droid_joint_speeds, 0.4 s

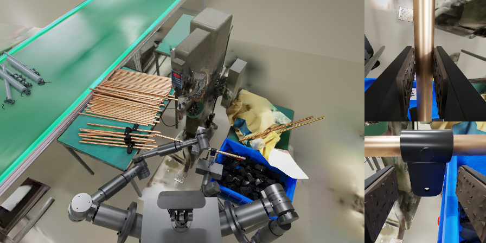R joints 88 -119 -122 -117 -64 71 54, 386 -208 184, 88 -29 -38, -31 -95 0, 48. L joints 5 122 -57 -57 -32 105 -151, 448 -111 210, 27 -2 -96, 92 -30 26, 15. Camera -183 10 1389, 57 -2 -82, -2 -100 1

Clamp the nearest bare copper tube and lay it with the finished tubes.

[-0.01, -0.01, -0.04, -0.03, -0.02, 0.03, -0.02, 0.39, -0.02, 0.00, -0.02, -0.01, 0.00, 0.02, 0.00, 1.00]
